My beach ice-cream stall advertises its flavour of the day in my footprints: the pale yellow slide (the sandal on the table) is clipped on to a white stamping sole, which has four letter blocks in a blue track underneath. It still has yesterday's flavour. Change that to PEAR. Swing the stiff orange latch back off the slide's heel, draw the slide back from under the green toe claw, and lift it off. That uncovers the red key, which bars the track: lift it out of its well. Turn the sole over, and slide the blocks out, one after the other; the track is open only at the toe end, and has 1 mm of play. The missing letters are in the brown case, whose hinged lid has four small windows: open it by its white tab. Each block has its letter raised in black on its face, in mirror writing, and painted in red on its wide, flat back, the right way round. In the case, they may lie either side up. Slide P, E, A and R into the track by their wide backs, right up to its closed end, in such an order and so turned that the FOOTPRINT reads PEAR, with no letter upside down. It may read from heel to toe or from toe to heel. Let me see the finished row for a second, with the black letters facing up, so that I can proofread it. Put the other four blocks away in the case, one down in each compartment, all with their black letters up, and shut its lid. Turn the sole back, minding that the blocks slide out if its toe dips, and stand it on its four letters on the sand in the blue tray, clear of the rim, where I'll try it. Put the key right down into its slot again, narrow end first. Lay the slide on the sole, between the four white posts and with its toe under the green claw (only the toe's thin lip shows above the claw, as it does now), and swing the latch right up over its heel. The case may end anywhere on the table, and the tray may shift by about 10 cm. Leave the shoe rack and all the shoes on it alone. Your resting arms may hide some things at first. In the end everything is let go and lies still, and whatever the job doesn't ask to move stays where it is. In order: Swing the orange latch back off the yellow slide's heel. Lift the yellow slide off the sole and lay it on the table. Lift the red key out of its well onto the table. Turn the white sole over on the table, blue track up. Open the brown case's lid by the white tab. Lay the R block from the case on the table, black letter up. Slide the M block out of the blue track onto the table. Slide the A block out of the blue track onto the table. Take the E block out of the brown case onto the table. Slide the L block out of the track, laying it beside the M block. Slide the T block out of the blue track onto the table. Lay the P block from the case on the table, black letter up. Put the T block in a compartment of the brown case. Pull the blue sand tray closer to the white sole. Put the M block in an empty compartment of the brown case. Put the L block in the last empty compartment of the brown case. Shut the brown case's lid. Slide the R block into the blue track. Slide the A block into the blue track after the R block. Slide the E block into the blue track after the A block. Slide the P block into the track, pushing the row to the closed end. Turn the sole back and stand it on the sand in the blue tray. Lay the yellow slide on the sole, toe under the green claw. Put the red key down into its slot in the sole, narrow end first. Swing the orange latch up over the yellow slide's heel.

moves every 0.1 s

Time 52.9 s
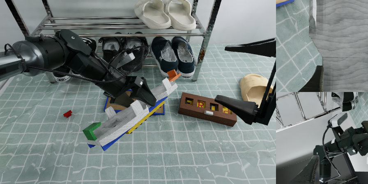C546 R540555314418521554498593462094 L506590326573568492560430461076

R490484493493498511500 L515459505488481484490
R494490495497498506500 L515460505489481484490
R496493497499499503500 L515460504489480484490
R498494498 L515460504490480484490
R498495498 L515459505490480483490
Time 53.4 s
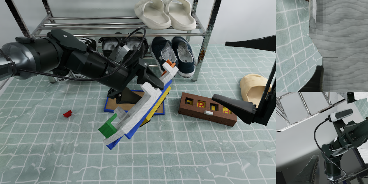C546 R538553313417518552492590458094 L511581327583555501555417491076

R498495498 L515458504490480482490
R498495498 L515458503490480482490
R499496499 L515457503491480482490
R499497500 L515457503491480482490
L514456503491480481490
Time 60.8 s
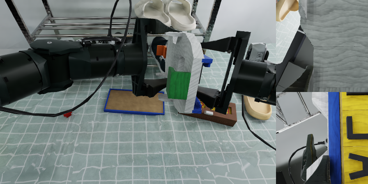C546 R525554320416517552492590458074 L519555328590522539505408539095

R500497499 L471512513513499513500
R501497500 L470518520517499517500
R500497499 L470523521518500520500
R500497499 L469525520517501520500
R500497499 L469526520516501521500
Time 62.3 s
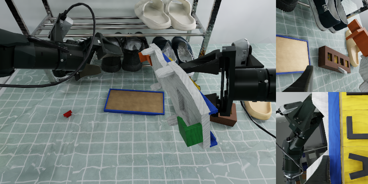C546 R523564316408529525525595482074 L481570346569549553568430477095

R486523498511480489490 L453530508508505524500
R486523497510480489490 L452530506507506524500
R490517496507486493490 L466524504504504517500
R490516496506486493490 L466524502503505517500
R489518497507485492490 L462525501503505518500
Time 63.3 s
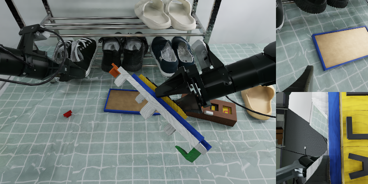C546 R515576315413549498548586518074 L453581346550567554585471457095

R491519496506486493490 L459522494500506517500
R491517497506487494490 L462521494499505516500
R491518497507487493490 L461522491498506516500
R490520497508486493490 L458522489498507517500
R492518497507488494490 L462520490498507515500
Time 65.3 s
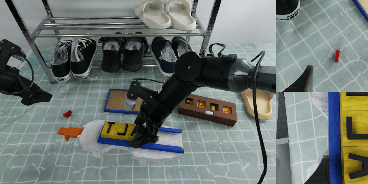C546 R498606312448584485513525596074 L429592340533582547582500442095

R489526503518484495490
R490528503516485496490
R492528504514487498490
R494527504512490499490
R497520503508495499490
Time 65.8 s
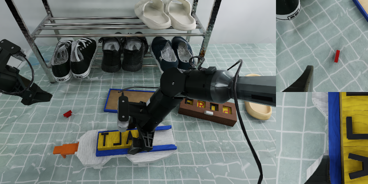C546 R494615312453588492492505600074 L429592340533582547582500443095

R500519502504498499490
R502518502502500500490
R502518503501500501490
R502518502
R501514502
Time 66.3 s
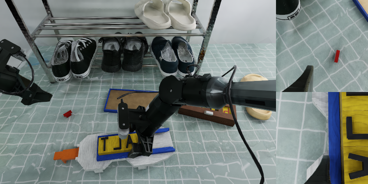C546 R494619311452588493489502599074 L429592340533582547582500443095

R502513503500502501490
R503514504
R503516504
R503514504
R504511503
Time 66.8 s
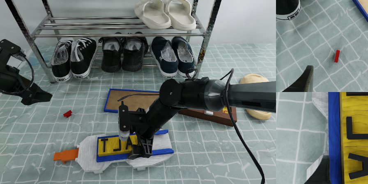C546 R493621311451587493489502599074 L429592340533582547582500443095

R504510503
R504510503
R504510503
R504509503
R504509503
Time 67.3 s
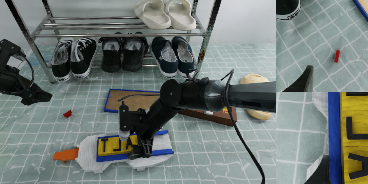C546 R493621311450587493490502599074 L429592340533582547582500443095

R504508503
R503507503
R503507503
R503506503
R503506502
R503506503
R503506503
R503506502
R503506503
R503506503
R503506502
R503506502500501499520 L500500500500500500466
R502506502500501499520 L500500500500500500466
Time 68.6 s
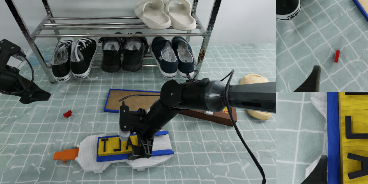C546 R494622313450587495492501600084 L429592340533582547582500443073

R502505502500500499515 L500500500500500500480
R501500495
R501500494
R501499494
R500499495
R500499495
R500500496
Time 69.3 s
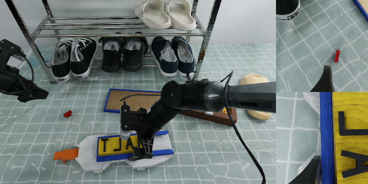C546 R494623313450587495492501600092 L429592340533582547582500443062

R501485497499500500500
R503470498499502499500
R502468499
R509475503499509497500
R516485504497515495500
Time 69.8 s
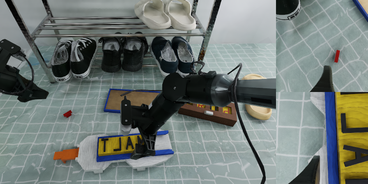C546 R496617312454589494495505600092 L429591340533582547582500443062

R523492505496520493500
R526496505496523492500
R527497506497523492500
R527497507498523492500
R526496508499524493500
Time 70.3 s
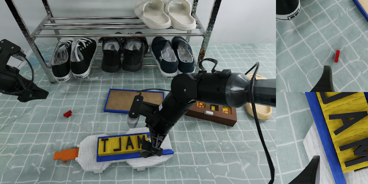C546 R507617313465594500525510596092 L429591340533582547582500443062

R526496508500524493500
R526495508500524494500
R527495508501524495500
R524494508502522496500 L514504495500505500500
R520494507502520497500 L528508491501510500500
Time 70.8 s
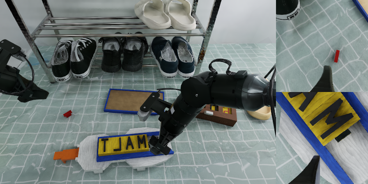C546 R518617315477597507554507584092 L431592339534582546581499441062

R517494507503518498500 L539511486500514500500
R511494506503512499500 L531507489501511500500
R511493506503512499500 L532506490502510500500
R513493507503513499500 L535507489502511500500
R516493507503516499500 L542509486502514499500
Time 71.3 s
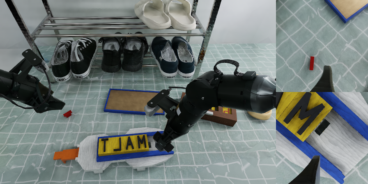C546 R523617316484598512569503572092 L444596334541583539570499429062

R517493507504517499500 L544510485501515499500
R517493507505517499500 L544510485502515499500
R517493507505516499500 L543510485502515500500
R516492507505516500500 L543510484502515500500
R516492507505516500500 L543511484501515499500
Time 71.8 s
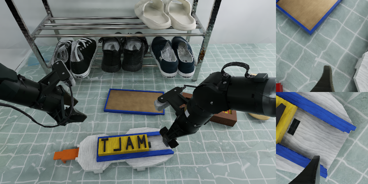C546 R531616318492598518583497555092 L461601328549583529553499415062

R517492507506517500500 L543511484501514499500
R517491507506517501500 L543511484501514499500
R517491508506517501500 L542512484501514499500
R516491508507516501500 L542513483500514499500
R516491507507516501500 L542513483500515499500
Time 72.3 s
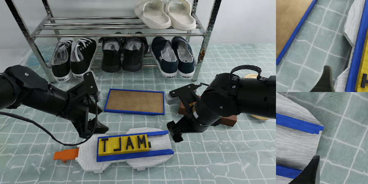C546 R538614320499597525593492535092 L478605321554582519534500406062

R516491507507516502500 L542513483500515500500
R515491507507516502500 L542513484500514500500
R516490508508517502500 L542512484500514499500
R517489508509517502500 L542511485501514499500
R515490507508515502500 L537508488501512499500
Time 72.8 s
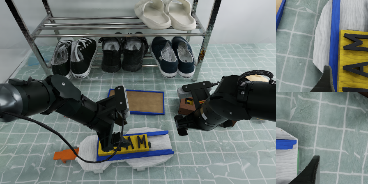C546 R544612322505594533599490513092 L494611314556582507514498401062

R517489507509517503500 L523504493501508499500
R519488508510519504500 L512501498501504499500
R521487509512521505500 L505500500
R522486510513522505500 L504499500
R521490511513520506500 L504499499
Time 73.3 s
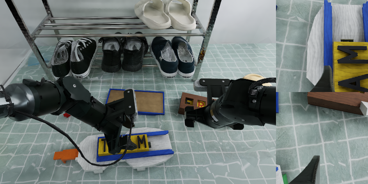C546 R552609325513590542599493485092 L498612313557582504509499400062

R519494512513519506500 L504499499
R513502510510513505500 L503499500
R505506509507507504500 L501500500
R500507507504502504500
R498508506503500503500
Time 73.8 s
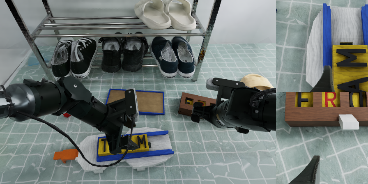C546 R558611327518586548595497469092 L499611313557582504509499400062

R498509505502499502500
R497509505
R497509505
R498509504
R498507503
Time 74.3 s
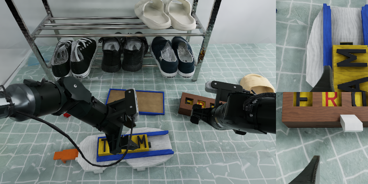C546 R559614329518586548595497469092 L499611313557582504509499400062

R497504502
R496501502
R496501502
R496501502
R496500502
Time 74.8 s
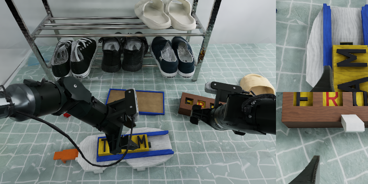C546 R558615329518585549595498469092 L499611313557582504509499400062

R497500501
hold
hold
hold
hold
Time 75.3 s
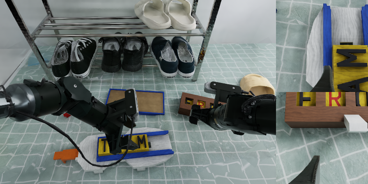C546 R558615329517585549595499470092 L499611313557582504509499400062

R500500500500501500460 L512509500
R501500500500501500460 L523518501500499500500
R501500500500501500460 L522520501
R500500500500500500460 L514517502
R501508506500500500460 L506512502
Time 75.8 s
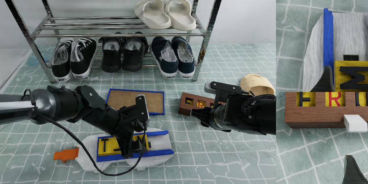C546 R558615329517585549595499469019 L505618314557582505510500400062

R503515512500500500471 L502511500
R503520516500500500489 L501507500
R502521517 L500504500
R502514515
R501506514
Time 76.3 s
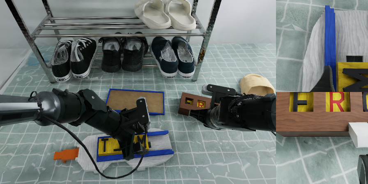C546 R560623335517586549595499469000 L505620314557582506510500400062

R501494513
R501486513502500501500
R501477513
R502469514
R505463517
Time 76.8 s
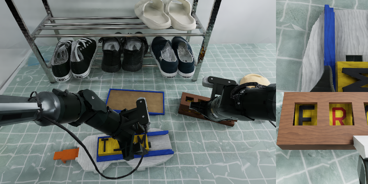C546 R560619339516586549595499469000 L505620314557582506510500400062

R506462519
R507465522
R508468524499500501500
R509472526497500502500
R509477527495500502500
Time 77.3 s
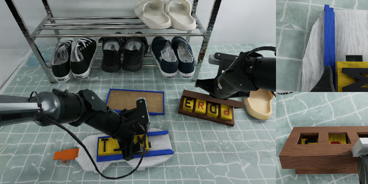C546 R564605350516586549595501468000 L505620314557582506510500400062

R508484528493500502500
R508488528492499502500
R505493519494499502500
R504496517494499502500
R504498516495499502500
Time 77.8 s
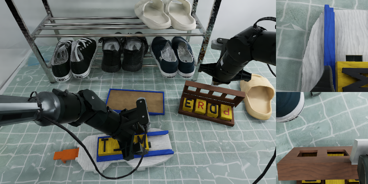C546 R567602360514590541595500468000 L505620314557582506510500400062

R504498516495499502500
R503498513496499502500
R502499510497499502500
R501499509
R500499508498500501500
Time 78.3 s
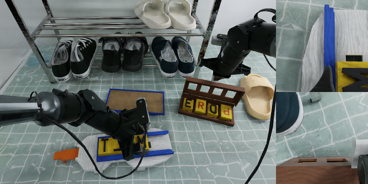C546 R569603365513592537595500468000 L505620314557582506510500400062

R500499508
R500499508498500501500
R501499508
R500499505
R499498503
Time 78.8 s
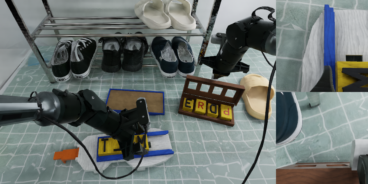C546 R570603368513593535595499468000 L505620314557582506510500400062

R498497501
R498497500
R498497500
R498497500
R498497500
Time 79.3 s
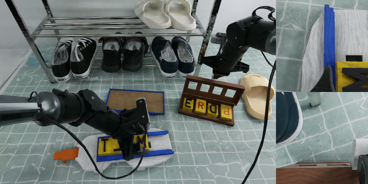C546 R570603368512593535595500468000 L505620314557582506510500400062

R498498500
hold
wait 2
R498488494500500500540
R497477488501500500540
R496477474504500499534
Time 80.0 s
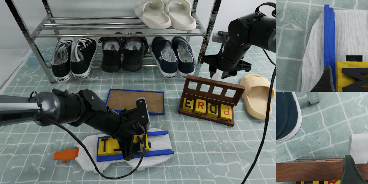C546 R570601367512593534594499467031 L505620314557582506510500400062

R495482464507500498514
R496491467507500497500
R498501470508500498500
R498506470509499498500
R499513475509499499500
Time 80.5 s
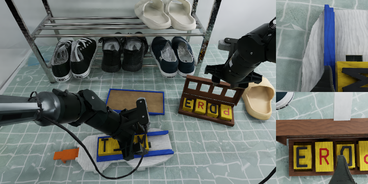C546 R569599351516590541594498467044 L505620314557582506510500400062

R499518481508499499500
R497521491506499500500
R496521497504499500500
R496518500503499501500
R496516500
